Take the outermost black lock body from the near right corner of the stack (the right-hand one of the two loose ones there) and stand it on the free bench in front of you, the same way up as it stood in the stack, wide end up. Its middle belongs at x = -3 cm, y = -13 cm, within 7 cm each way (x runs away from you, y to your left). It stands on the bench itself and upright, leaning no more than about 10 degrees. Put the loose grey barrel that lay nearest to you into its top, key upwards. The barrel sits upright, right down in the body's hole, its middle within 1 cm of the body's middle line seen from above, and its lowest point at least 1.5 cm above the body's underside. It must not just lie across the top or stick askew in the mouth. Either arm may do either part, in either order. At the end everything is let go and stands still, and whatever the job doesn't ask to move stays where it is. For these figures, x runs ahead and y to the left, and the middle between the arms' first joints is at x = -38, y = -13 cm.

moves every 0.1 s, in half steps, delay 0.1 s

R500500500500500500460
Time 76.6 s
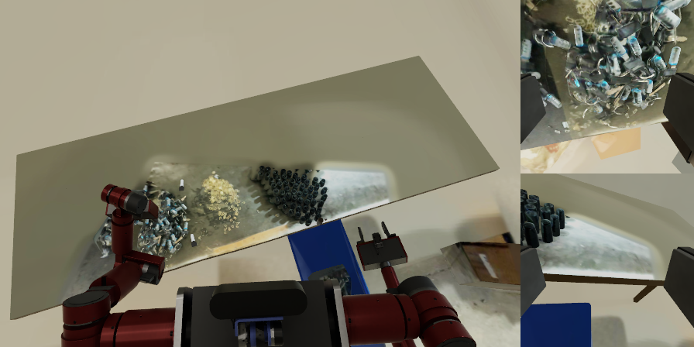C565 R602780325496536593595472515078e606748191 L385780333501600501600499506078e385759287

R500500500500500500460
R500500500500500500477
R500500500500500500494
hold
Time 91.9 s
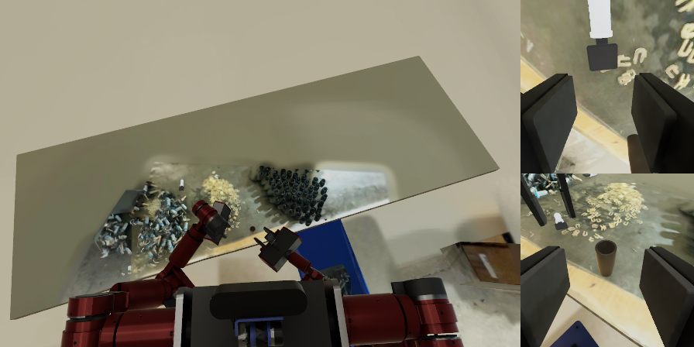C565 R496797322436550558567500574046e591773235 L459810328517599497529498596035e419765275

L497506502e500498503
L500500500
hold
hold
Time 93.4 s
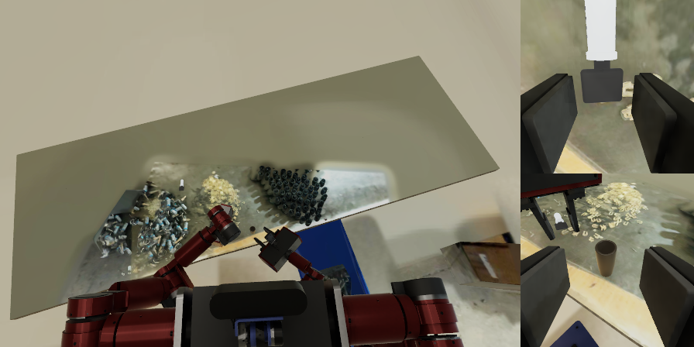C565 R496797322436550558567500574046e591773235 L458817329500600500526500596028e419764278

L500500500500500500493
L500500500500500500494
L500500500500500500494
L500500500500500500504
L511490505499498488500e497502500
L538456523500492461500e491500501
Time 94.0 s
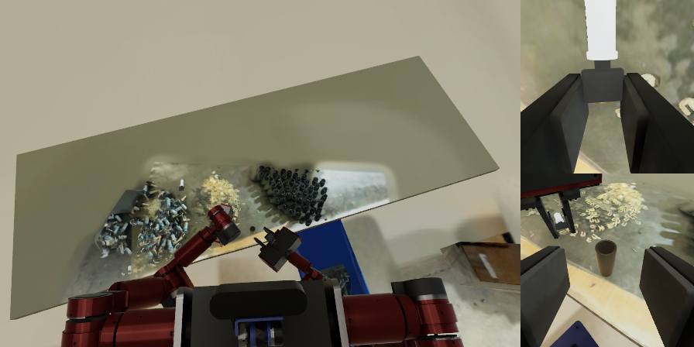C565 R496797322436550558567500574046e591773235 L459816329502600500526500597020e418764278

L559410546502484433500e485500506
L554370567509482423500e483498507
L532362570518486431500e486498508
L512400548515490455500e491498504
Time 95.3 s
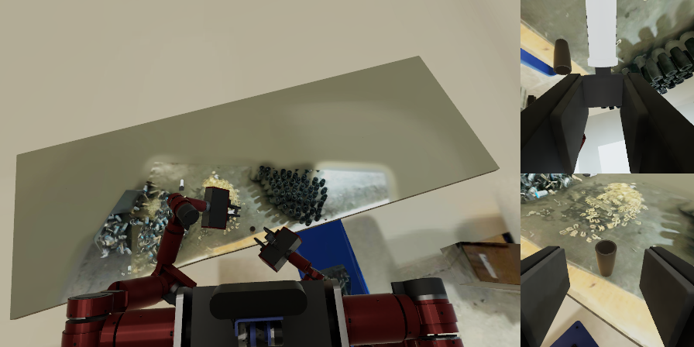C565 R496797322436550558567500574046e591773235 L476787341568572510507480598020e415766274

L573512447494496446500e502534418
L562506449492488442500e501532407
L544502462490480444500e503526403
L522502475488472448500e503518403
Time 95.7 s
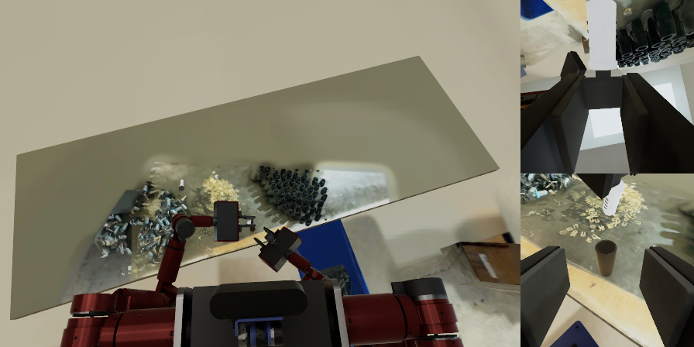C565 R496797322436550558567500574046e591773235 L490787333590543511497482598020e415772260

L500508486486466456500e502510406
L487514492487466468500e503504417
L482516495490472478500e501500438
L486512498494484487500e499500464
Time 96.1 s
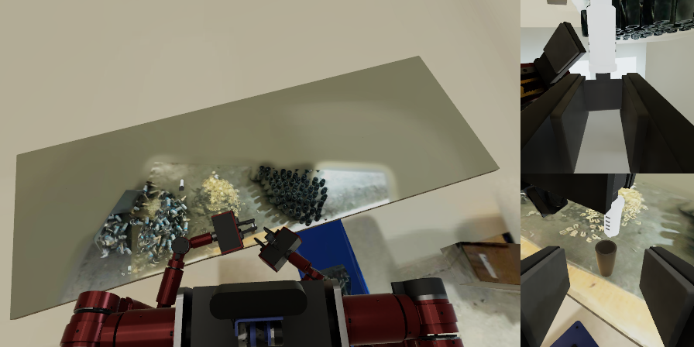C565 R496797322436550558567500574046e591773235 L491788330593510535466496594020e416774240

L493508497498494497500e501500487
hold
hold
hold
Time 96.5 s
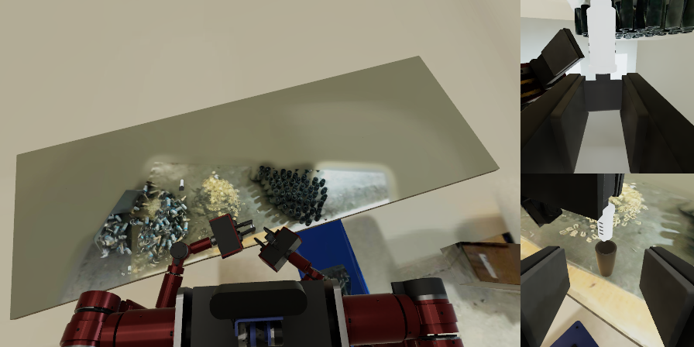C565 R496797322436550558567500574046e591773235 L490789330592508539461499592020e416774236

hold
L498508501
L500516503
L498516504
L498514501
L500514500
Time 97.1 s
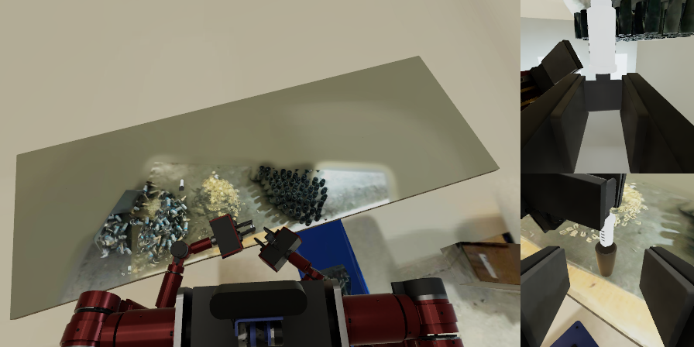C565 R496797322436550558567500574046e591773235 L489792330592508539461499592020e415774237

L500514500
L498512501
L498512501
L500510500
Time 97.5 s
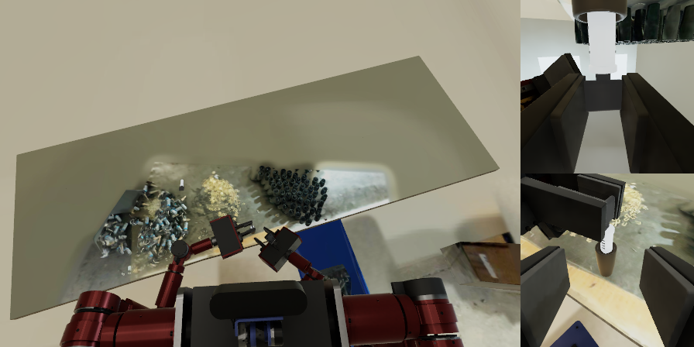C565 R496797322436550558567500574046e591773235 L489795330592508539461499592020e415775237

L500508500
L500508500
L499508498
L499508498
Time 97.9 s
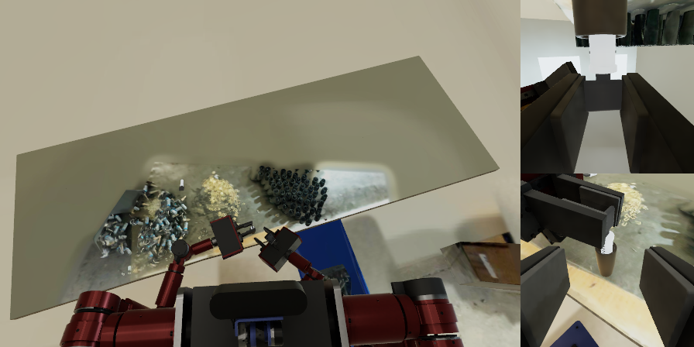C565 R496797322436550558567500574046e591773235 L489796330592508539461499592020e414775238

L500506500
L498506501
L498506501
L500504500
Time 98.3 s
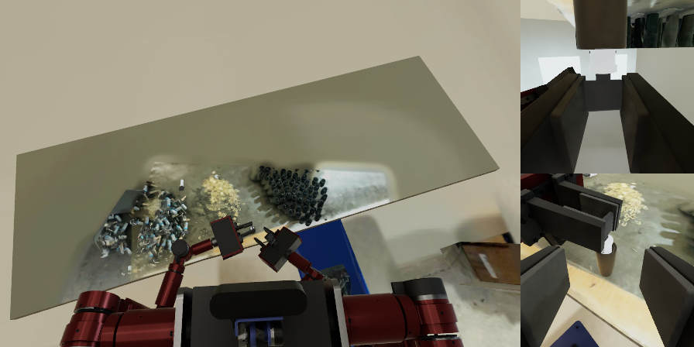C565 R496797322436550558567500574046e591773235 L489798330592508539461499592020e414775238

L500504500
L500506500
L500506500
L500504500
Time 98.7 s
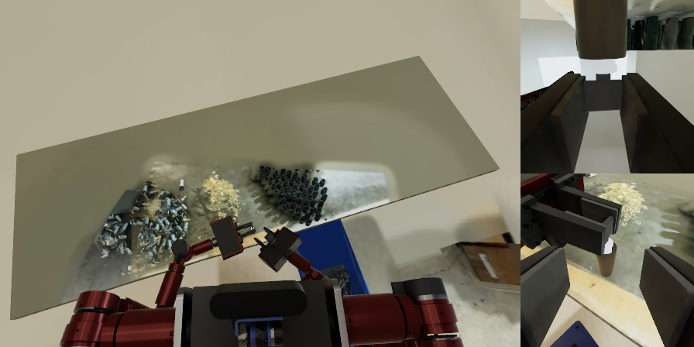C565 R496797322436550558567500574046e591773235 L489799330592508539461499592020e414775238

L500504500
L498506501
L498506501
L500504500
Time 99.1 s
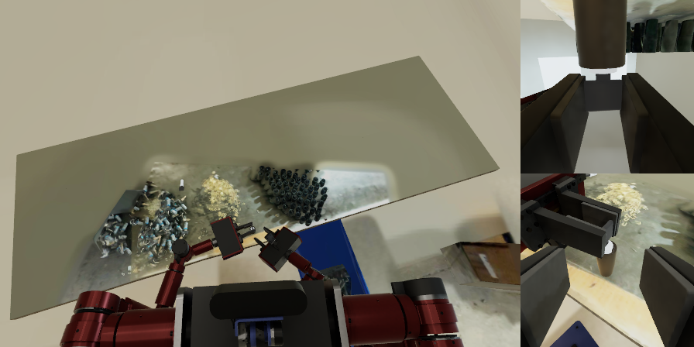C565 R496797322436550558567500574046e591773235 L489800330592508539461499592020e414775239

hold
hold
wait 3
L500502500499500498518
L500502500499500498518
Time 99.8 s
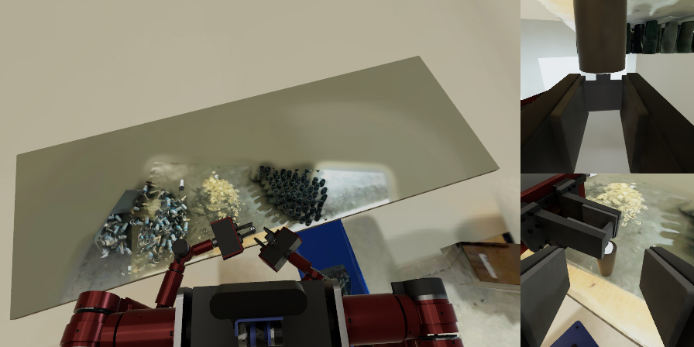C565 R496797322436550558567500574046e591773235 L489800330592508539461500592026e414775239

L500500500500500500505
hold
hold
hold
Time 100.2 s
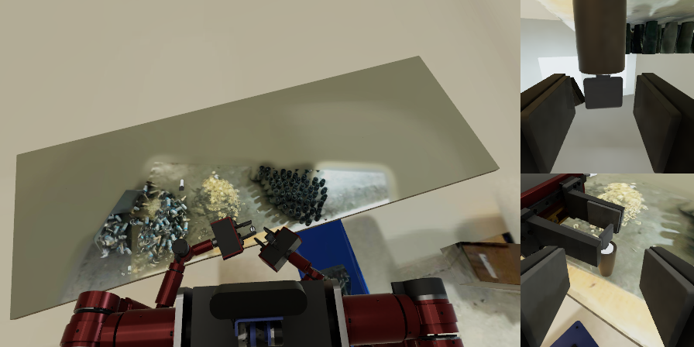C565 R496797322436550558567500574046e591773235 L489800330592507539461500592038e414775238

L486484498e506498491
L453452484502500496500e524492471
L428442470502500499500e536486458
L437464473e530486467
L473486489e514494485
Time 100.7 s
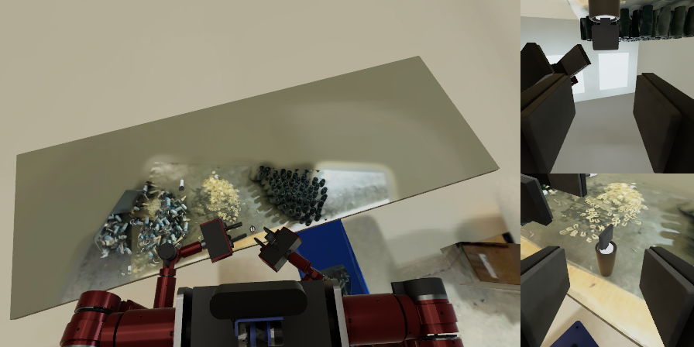C565 R496797322436550558567500574046e591773235 L479791325592507538462499592038e418773233

L496498501
hold
hold
hold
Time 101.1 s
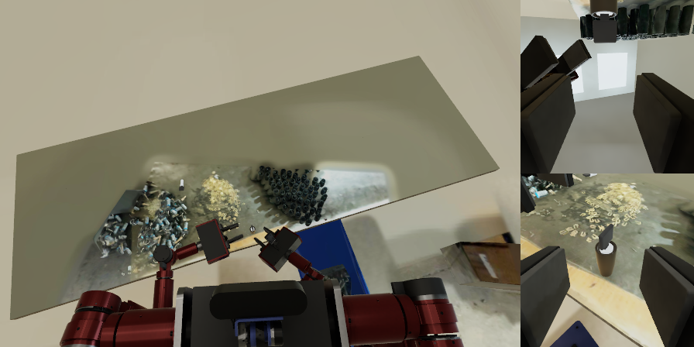C565 R496797322436550558567500574046e591773235 L477791325592507539461499592038e420772232

hold
hold
hold
hold
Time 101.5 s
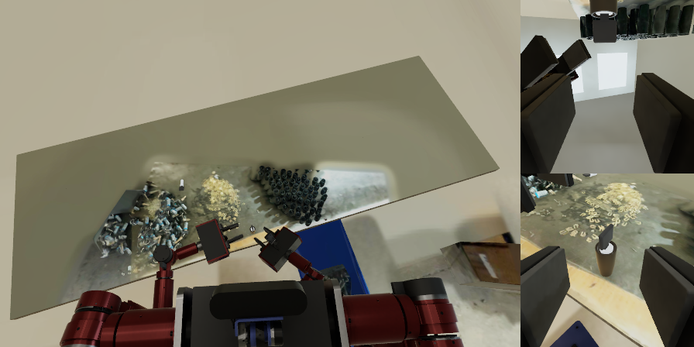C565 R496797322436550558567500574046e591773235 L477791325592507539461499592038e420772232

hold
hold
hold
hold
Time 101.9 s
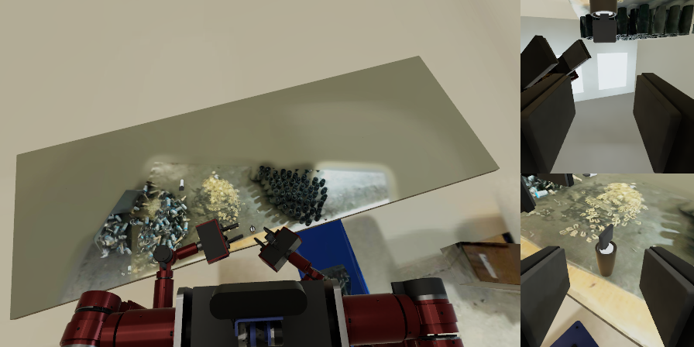C565 R496797322436550558567500574046e591773235 L477791325592507539461499592038e420772232

hold
hold
